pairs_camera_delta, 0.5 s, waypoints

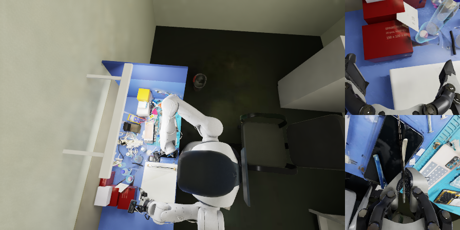R -51 302 1226, -9 34 94, -44 -86 27, 2. L -262 594 1009, -78 1 63, 24 -92 30, 121. Camera 1329, -1 -30 -95

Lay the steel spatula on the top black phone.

R: position x=-2 y=+33 z=+6 rotation rx=+0.0 ry=-0.3 rz=-0.8 grip=-2
